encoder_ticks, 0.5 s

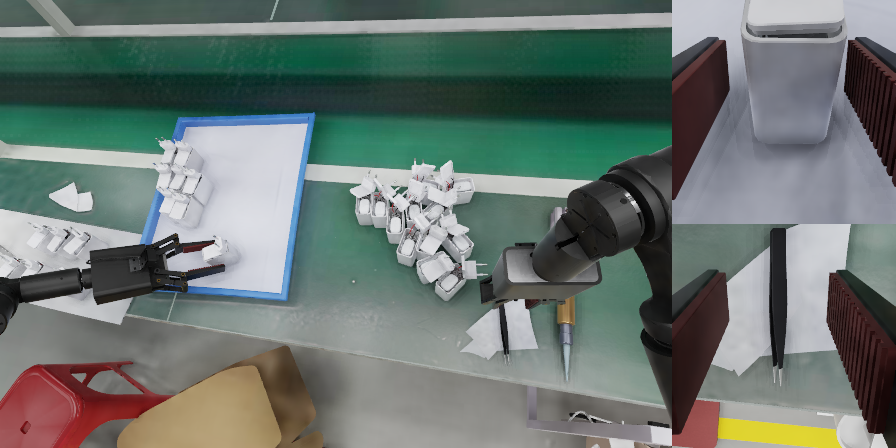R joints -62 52 99 -98 54 120 24, 513 -373 82, 6 0 -100, 13 -99 1, 42. L joints 74 67 -69 -90 -72 28 38, 544 180 25, 44 -77 -47, -87 -50 0, 48. Camera 330 -252 765, 37 24 -90, 17 -97 -18
1348,2635,3173,929,2664,3411,2319,42,2895,2809,1264,1023,1233,2368,2475,48

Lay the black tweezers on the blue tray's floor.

1250,2656,3176,877,2654,3352,2331,27,2949,2738,1241,907,1329,2414,2300,53
